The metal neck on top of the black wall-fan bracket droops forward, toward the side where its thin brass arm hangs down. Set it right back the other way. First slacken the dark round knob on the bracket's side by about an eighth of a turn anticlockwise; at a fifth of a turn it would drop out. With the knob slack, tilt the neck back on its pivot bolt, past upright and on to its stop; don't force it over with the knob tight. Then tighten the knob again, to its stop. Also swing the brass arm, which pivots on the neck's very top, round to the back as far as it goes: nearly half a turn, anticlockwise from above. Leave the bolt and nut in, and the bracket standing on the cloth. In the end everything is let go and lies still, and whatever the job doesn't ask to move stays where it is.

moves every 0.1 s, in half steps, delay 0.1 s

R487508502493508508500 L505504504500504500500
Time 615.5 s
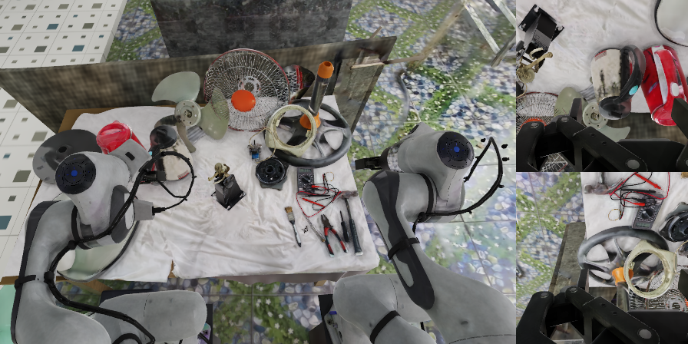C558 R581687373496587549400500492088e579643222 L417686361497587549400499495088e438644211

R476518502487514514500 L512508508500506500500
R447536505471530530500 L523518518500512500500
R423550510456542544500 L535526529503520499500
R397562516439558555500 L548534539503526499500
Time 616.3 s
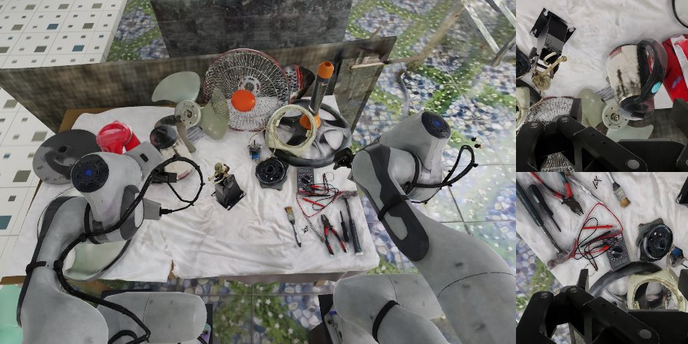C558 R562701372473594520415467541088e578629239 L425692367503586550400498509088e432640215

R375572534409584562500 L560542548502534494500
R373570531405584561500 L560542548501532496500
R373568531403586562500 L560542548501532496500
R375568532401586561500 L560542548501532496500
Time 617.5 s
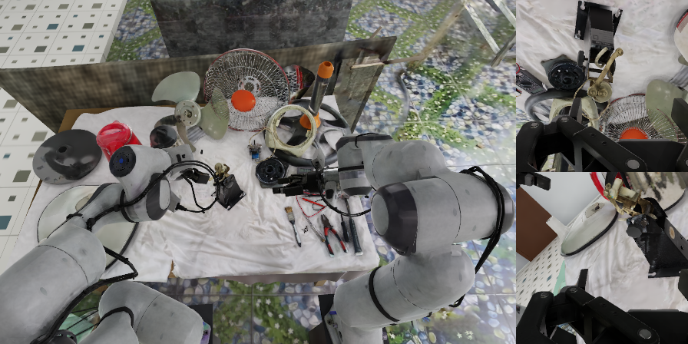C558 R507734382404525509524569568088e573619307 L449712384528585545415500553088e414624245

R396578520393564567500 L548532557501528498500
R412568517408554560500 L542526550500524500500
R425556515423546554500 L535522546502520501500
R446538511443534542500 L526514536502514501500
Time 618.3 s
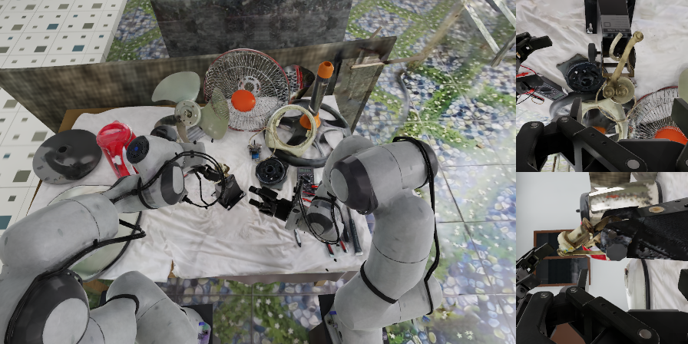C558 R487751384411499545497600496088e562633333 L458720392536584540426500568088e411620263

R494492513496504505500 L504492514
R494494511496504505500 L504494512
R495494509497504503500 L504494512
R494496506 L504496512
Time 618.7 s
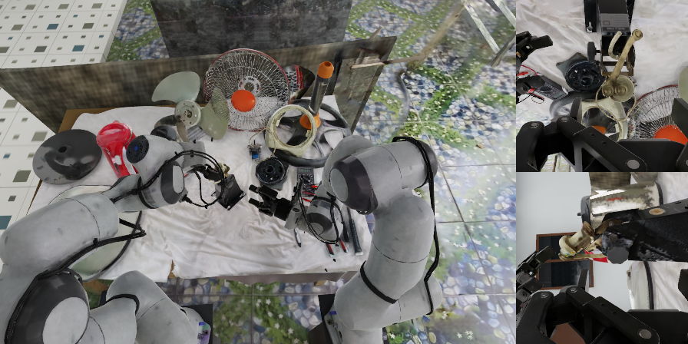C558 R487750385411498546495600494088e562633333 L458719393537584540427500568088e411620264

R495498503 L503498510
L500500506
hold
hold
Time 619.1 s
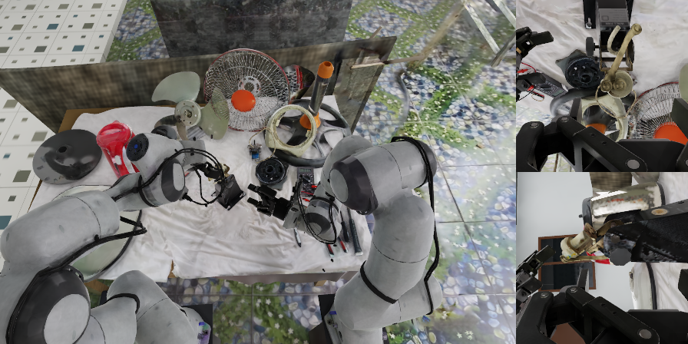C558 R486750385412498547494600493088e561633333 L459719394537584540427500568088e411619265

hold
hold
hold
R487498508500500500488 L506510500500500500494
R470496513500500500488 L511522504500500500494
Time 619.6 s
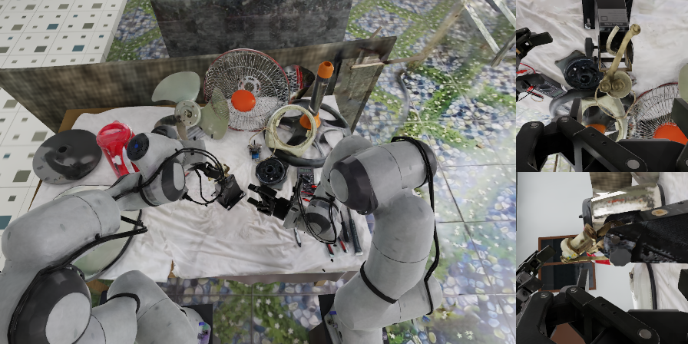C558 R486750386412498547494600493088e561633333 L459719394537584540427500568088e411619266

R444494521500498500474 L520542509500500500484
R426496526500498500485 L525558513499500502489
R423500527501496498474 L526562515499500502480
R426504526499496497487 L522560516499498504490
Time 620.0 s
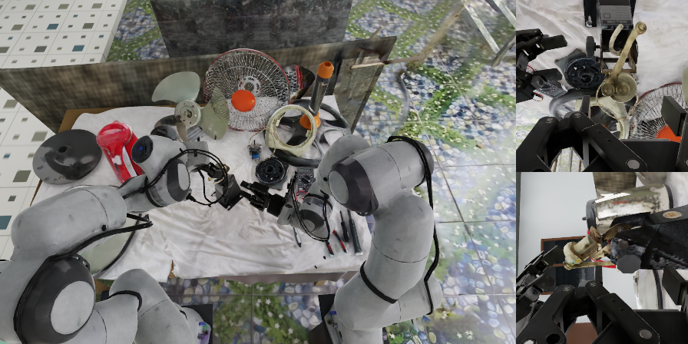C558 R480747389412496547493600494062e560633333 L461723396538583540427500568072e412619271

R443510519499496497484 L517544512499500502486
R459512514499498497495 L509528511
R477514507499498497492 L506512508500500500493
R487514502 L503502505
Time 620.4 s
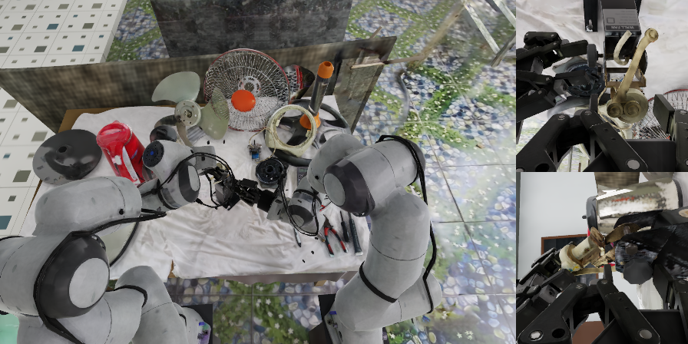C558 R472747392412496546492600494045e558634333 L464730398537584540427499568058e415618278

R492512499
R492510499
R492508499
R492508499
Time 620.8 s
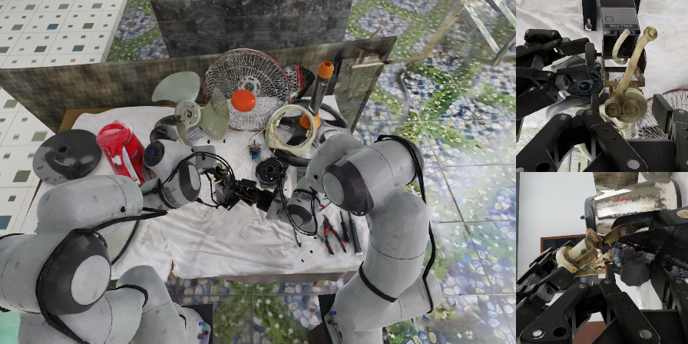C558 R472747392412496546493600494041e557635334 L464730398537584540427499568056e415618279

R494506498
R498504499
hold
R504502501
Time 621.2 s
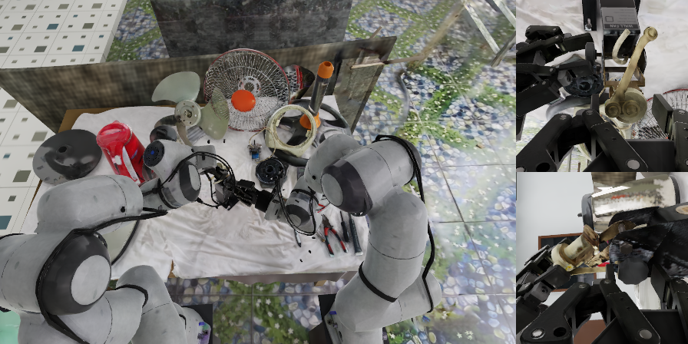C558 R470748392411497546493600493041e556635334 L464730398537584540426499568056e415618279

R505500504500502500460 L501500498498500499460
R502500501500500500460 L501500498498500499460
R500498500500500500460 L501500498498500499460
R501500498500500500471 L501500498498500499460
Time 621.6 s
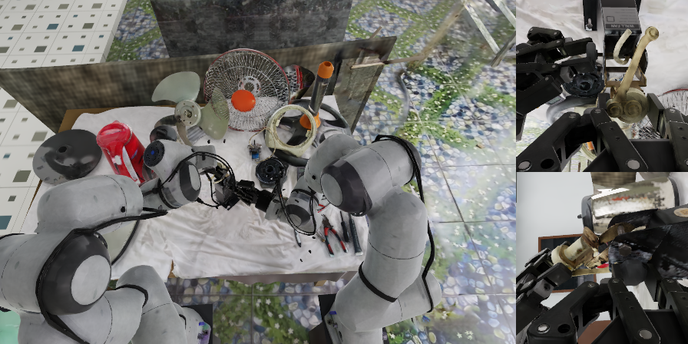C558 R471748392411497546494600493029e556635334 L464730398537584540427499568043e415618279

R501500498500500500471 L501500498498500499460
R501500498500500500471 L501500498498500499460
hold
hold
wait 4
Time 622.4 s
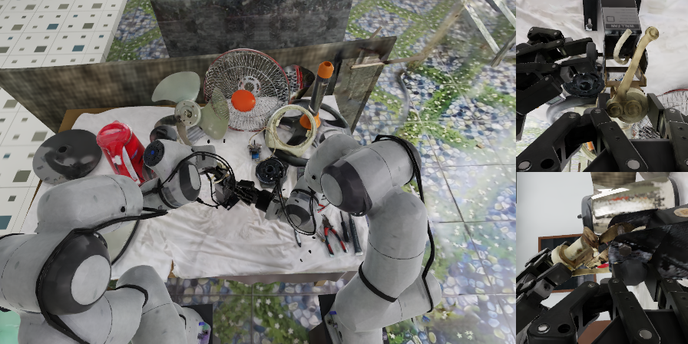C558 R471748392411497546494600493029e556635334 L464730398537584540427500568043e415618279

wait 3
R501502498512500489490
R501504498522500478490
R501508498546500457490
R501510498563500439490
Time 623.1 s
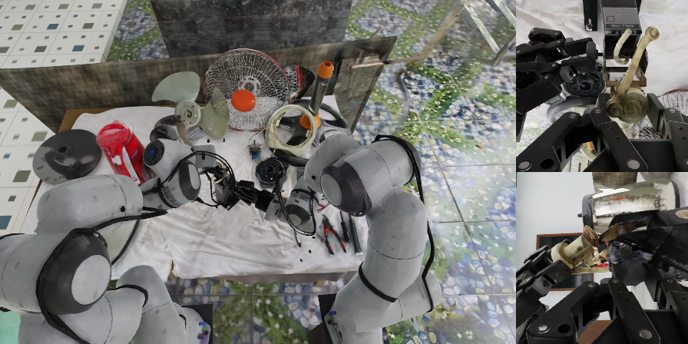C558 R471748392411498546497600499029e556635333 L464730398537584540427500568043e415618279

R503512499574502426490
R505512497578502421490 L503500497
R508512496564502431490 L506500496
R510512497551502443490 L506500496
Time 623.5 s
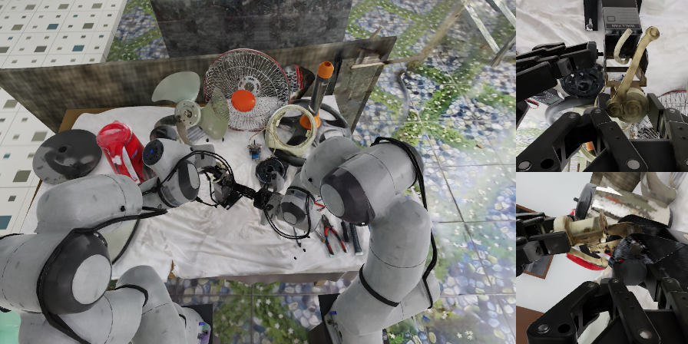C558 R470748393413510549531588537029e554631327 L463730399537584540426500568043e416618279

R510512497531500464490 L511498499494500504490
R510512497518500477490 L514496503488500511490
R510512497509500486490 L521496511475500523490
R511512499506500489490 L528494522466500533490
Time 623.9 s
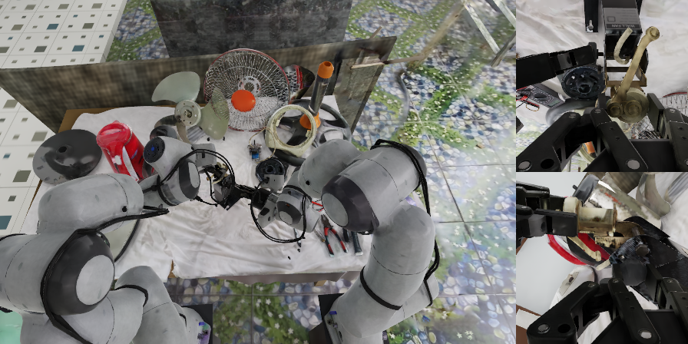C558 R470748392415514550540579546029e554629323 L464730399535586537427500568043e418617280

R510510501506500489490 L536496531459500539490
R511510504506502489490 L540498537459500541490
R511510504505502491490 L542502539458500543490
R511510504503502491490 L543506540458500543490
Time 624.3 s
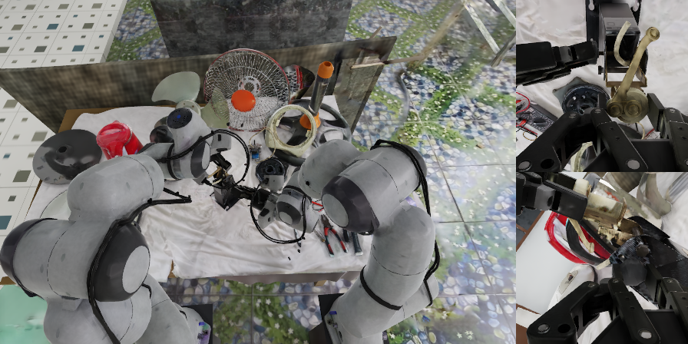C558 R469748392415514550541578547029e554628323 L466730401518597518427501568043e431616286

R511510504503502491490 L543510542458500543490
R511510504503502491490e511500506 L545514543458500543490
R511510504503502491490e511500506 L545520543458500543490
R511510504503502491490 L545524543458500543490
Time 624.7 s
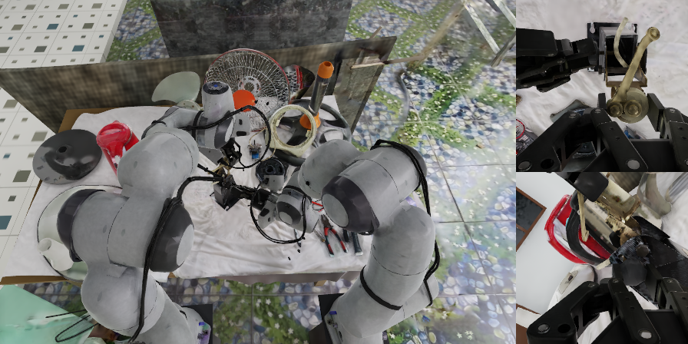C558 R469748392415514550541578547029e554628323 L470730405497600496427501568043e447620299

R511510504503502491490 L543528540461500540490
R511510504503502491490 L540530539464500537490
R511512506503502491490 L535530535471500530490
R509512505503500491490 L531530532475498523490
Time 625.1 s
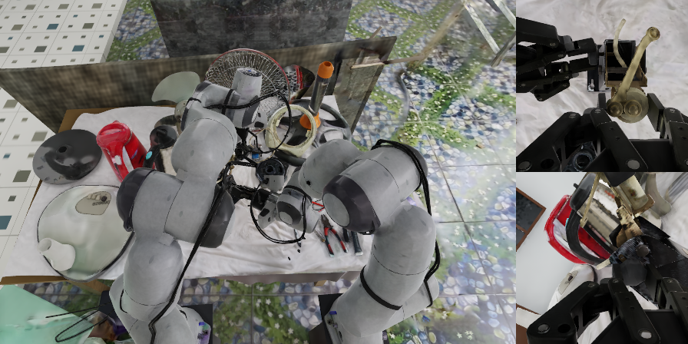C558 R470748392415514550541578547029e554628323 L473732408477594475427500568043e462631313

R509512505503500491490 L526528528484498516490
R509512505503500491490 L525526525490498509490
R509512503503500491490 L522524522
R508512503503500491490 L521524520
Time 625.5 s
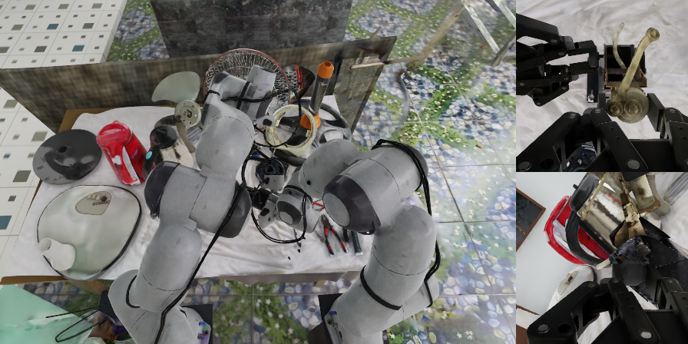C558 R470748392415514550541578547029e554628323 L475733410468588466427500568044e468639321

R506512500503500491490 L520522517
R506514500503500491490 L520522517
R506514500503500491490 L520522517
R506514500503500491490 L520522517
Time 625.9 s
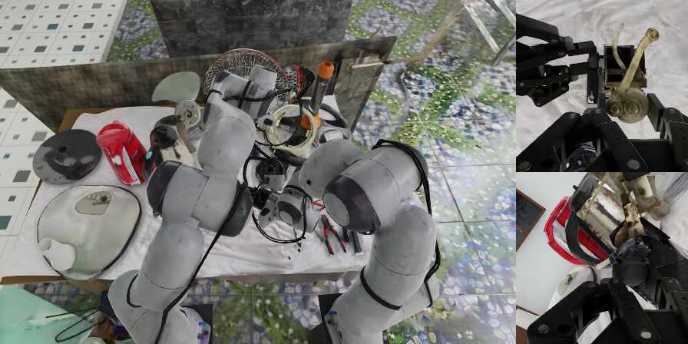C558 R470748392415514550541578547029e554628323 L475733410468588465427500568044e469640322

R506514500503500491490 L518522517
R506514500503500491490 L518522517
R506514500503500491490 L518522517
R506514500503500491490 L518522517
R506514500503500491490 L518522517
R506514500503500491490 L518522517
R506514500503500491490 L518522517
R506514500503500491490 L513516511503498497523
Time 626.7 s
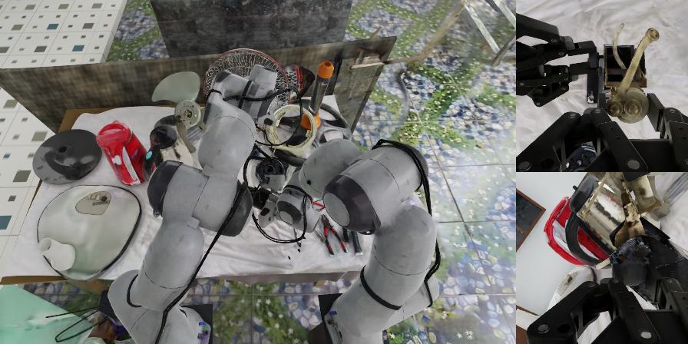C558 R470748392415514551541578547029e554628323 L475733410467588465427500568044e469641322

R506514500503500491490 L506510506503498497523
R506514500503500491490 L506510506503498497523
R506510500505500491490 L504508508503500499516
R506510500505500491490 L489504502508500496500
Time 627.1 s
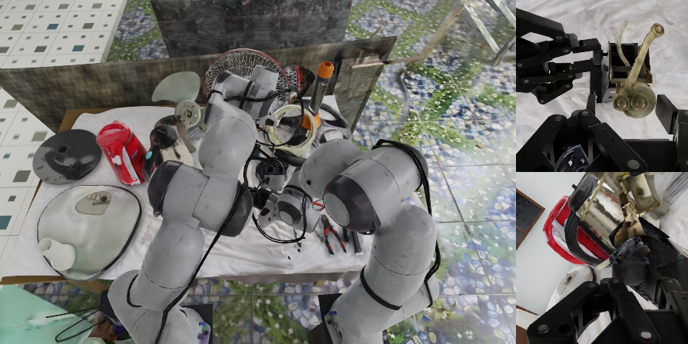C558 R470748392415515550542578547029e554628323 L477734409468588464427501568066e469640322

R506510500503500492490 L479500495511500493500
R506510500 L462500481514500490500
R506510500 L451500464517500487500
R506510500 L443496451517512482494
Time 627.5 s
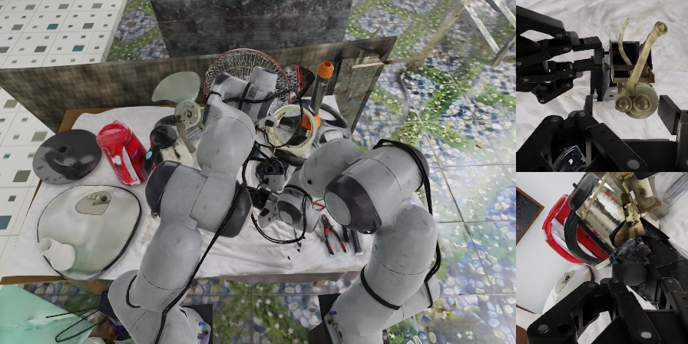C558 R470748392415515550542577548029e555628323 L476735409470589466426501568066e467638320

R506510500 L437494443513524479494
R506510500 L457494435517496493480
R506510500 L479496430523462508486
R506510500 L505502441529426520472
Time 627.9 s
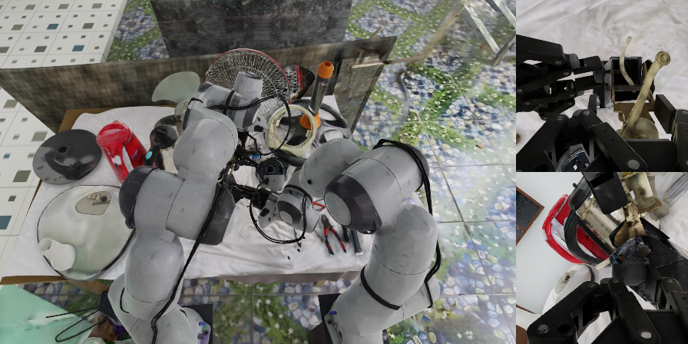C558 R470748392415515551542577548029e555628323 L471734402477593470425503566053e461630313

R506510500 L523508451534406531486
R506510500 L533514471537390536480
R506510500 L536518487538380538494
R506510500 L534520505540376539494
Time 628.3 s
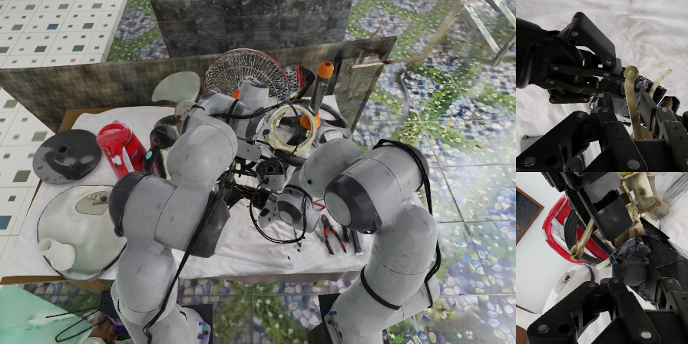C558 R470748392415515551542577548029e555628323 L478734394478593471403483520029e459626307

R506510500 L533522520540374539500
R506510500 L532528536538374536500
R506510500 L531530551537376536500
R506510500 L527530564537382536500
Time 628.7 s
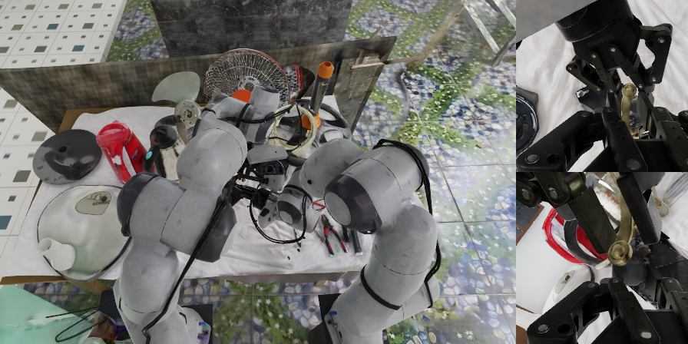C558 R470748392415515550542577548029e555628323 L485736392478593472418466453026e463628307

R506510500 L521528570535386535500
R506510500 L512524570531394534500
R506510500 L504518569530400531500
R506510500 L497514566526410528500
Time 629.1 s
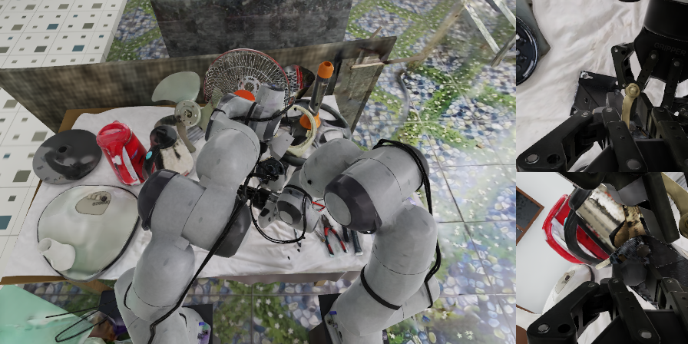C558 R470748392415515551542577548029e555628323 L490740398479594472467466412026e470633311

R506510500 L491510563525420527500
R506510500 L489506557521432524500
R506510500 L487504551518444521500
R506510500 L487502544516460516500
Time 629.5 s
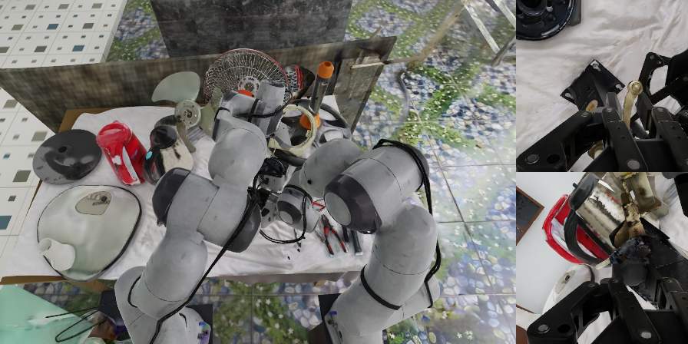C558 R470748392415515551542576548029e555628323 L490742404479594472510474404026e474638314

R506510500 L485500537513472511500
R506510500 L485500531512482508500
R506510500 L487498527510486508500
R506510500 L487498525509492505500
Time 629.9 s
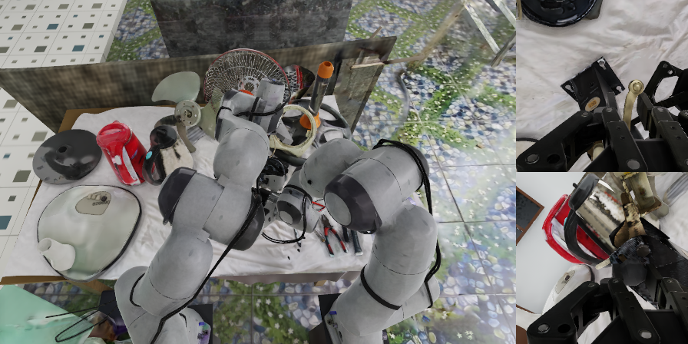C558 R470748392415515551542576548029e555628323 L490742406478594472526478406026e475640316

R506510500 L488498523507496504500
R506510500 L488498523505498504500
R506510500 L486498523505500504500
R506510500 L486498523505500504500
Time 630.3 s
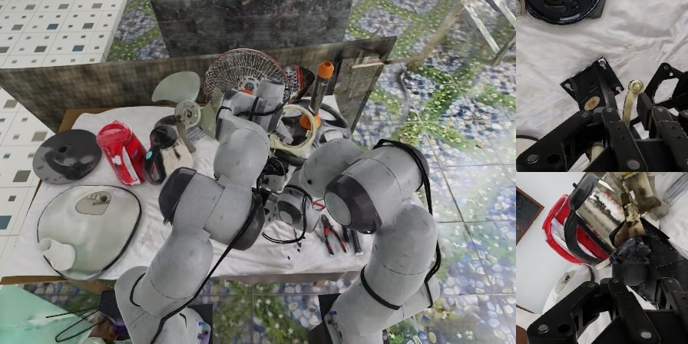C558 R470748392415515551542576548029e555628323 L490742407478594472529479407026e476640316

R506510500 L489498520505500504500
R506510500 L494500513
R506510500 L497502508
R506510500 L498502506
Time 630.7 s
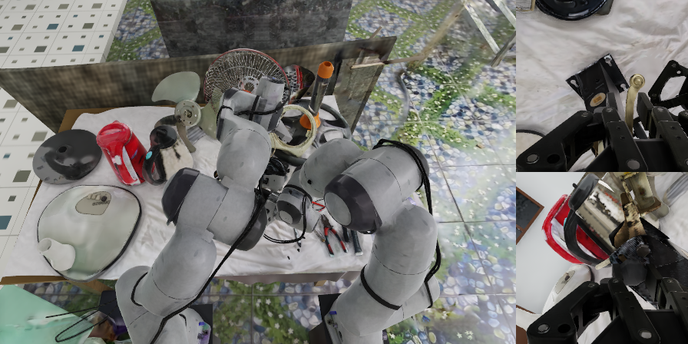C558 R470748392415515551543576548029e555628323 L489742409477594474530481407026e477641316

R506510500 L498502506
R506510500 L498502506
R506510500 L498502506
R506510500 L499502504
R506510500 L499502504
R507510498 L499502504
R507510498 L499502504
R507510498
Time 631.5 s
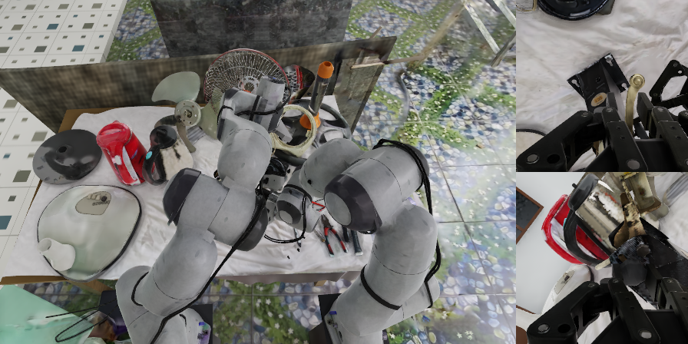C558 R470748393415515551543576548029e555628323 L489742409476594475530482406026e477641316

R505510497
R505510497
R505510497484500509490
R505510497469500523490
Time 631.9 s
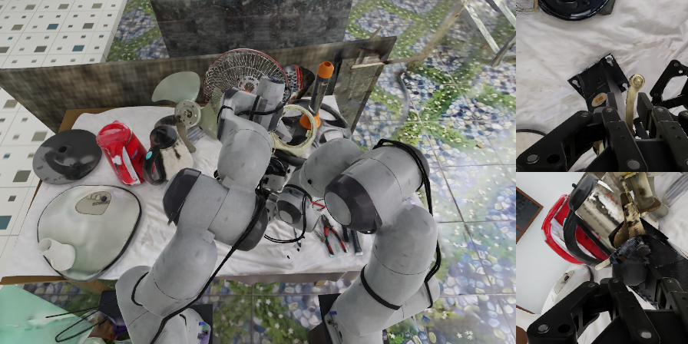C558 R470748393415515551543577548029e555628324 L489742409476594475529482406026e477641316

R503508497447500545490
R503508497430498563490
R501506496425496572490
R501504498427496572490
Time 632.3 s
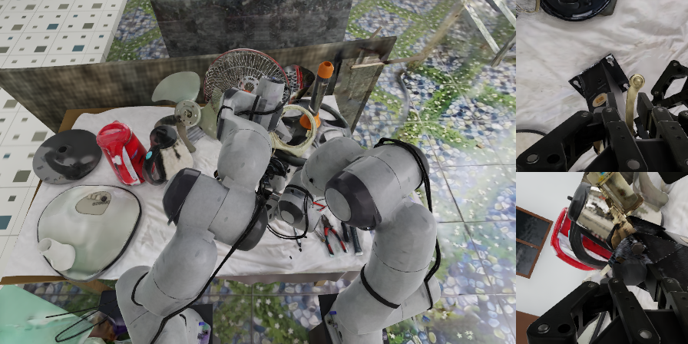C558 R470748393414511549527592527029e556630326 L489742410477594475530482406026e477641316

R499504497439494562490
R496502499449494552490
R496502499464494538490
R496502499473494529490
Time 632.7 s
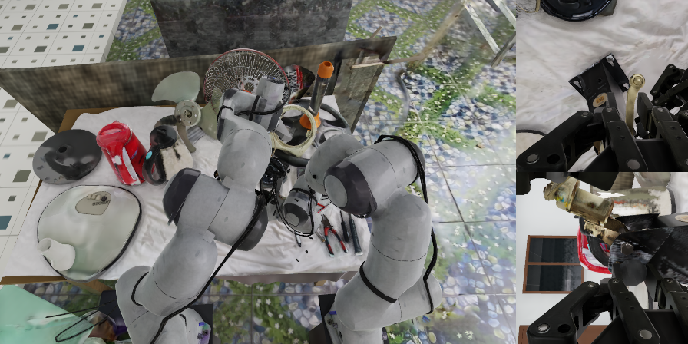C558 R470748393413499549497600496029e558634333 L489742410477594475530482406026e477641316

R496502499483494520490
R496502499489494513490
R497502497492494510519
R497502497492494510519
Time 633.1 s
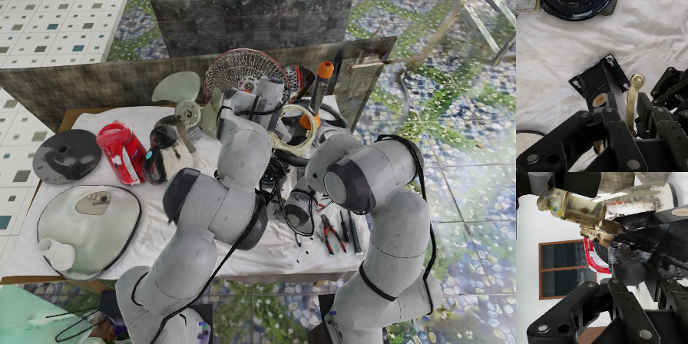C558 R470748393413498549493599492029e558636335 L489742410477594475530482406026e477641316

R497502497492494510519
R497500497495494509514
R494492500500494506500 L501498496
R493486502503496505500 L501496496
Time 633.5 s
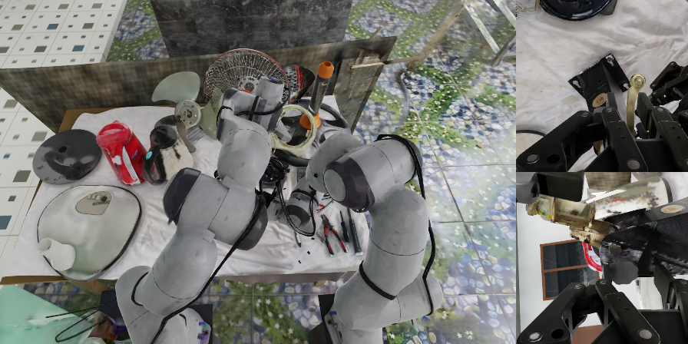C558 R471750392412498548490599487048e558637337 L488743410477594475530482406026e477641317

R496484501 L501496496
R496488499 L501496496
R499492497 L501496496
R501494496 L501496498
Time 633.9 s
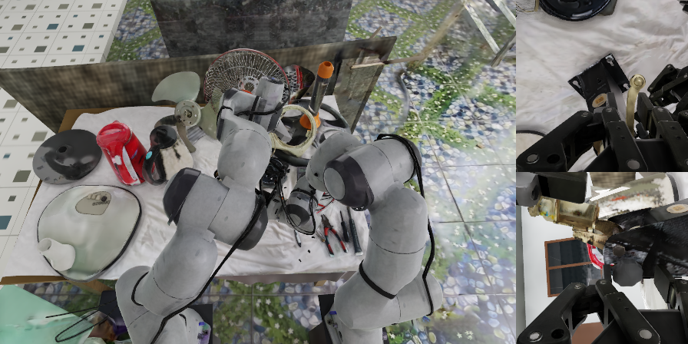C558 R470749393412495546488599488048e559638338 L488743410477594475530482406026e477641317

R503494497 L501496498
R503494497 L501496498
R506496496501500498514 L501496498
R510496495501500498514 L501496498
R510496495501500498514 L501496498
